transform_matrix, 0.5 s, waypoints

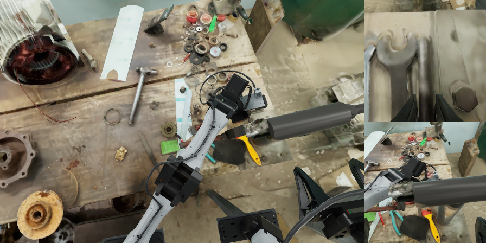R 189 -246 416, 83 0 -55, -2 -100 -3, 98. L 406 -289 16, -3 -68 -73, -100 -4 8, 19. Camera 235 -4 757, 22 -4 -97, -16 -99 0
right matrix: 0.551 -0.022 0.834 0.189 -0.040 -0.999 0.000 -0.246 0.833 -0.034 -0.552 0.416; gripper: 0.098
left matrix: 0.081 -0.996 -0.034 0.406 -0.732 -0.037 -0.680 -0.289 0.676 0.080 -0.732 0.016; gripper: 0.019

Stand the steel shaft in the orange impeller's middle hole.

left matrix: 0.089 -0.996 -0.030 0.404 -0.739 -0.046 -0.672 -0.288 0.667 0.082 -0.740 0.009; gripper: 0.018
